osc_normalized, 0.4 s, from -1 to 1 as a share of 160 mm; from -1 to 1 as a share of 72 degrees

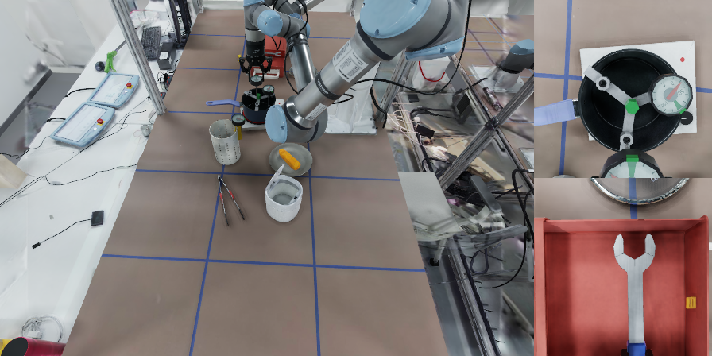R 461 -414 118, 0 0 -100, 5 100 0, 15. L 460 59 266, 0 11 -99, -100 -7 -1, 56. Camera 369 1119 1017, 3 -57 -82, -100 -4 0

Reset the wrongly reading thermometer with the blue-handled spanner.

[0.000, 0.000, 0.000, 0.000, 0.000, 0.000, 1.00, -0.005, -0.001, -0.002, 0.000, 0.000, 0.000, 0.62]
